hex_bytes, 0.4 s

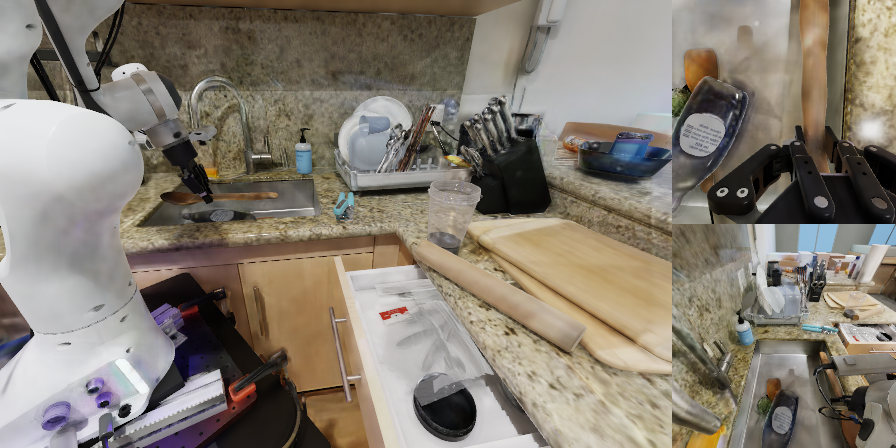R -369 299 747, 33 94 5, 20 -2 -98, 26. Camera 508, 0 46 89, 100 0 0

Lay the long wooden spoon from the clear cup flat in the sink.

6107F8CDD8008097EDFFF
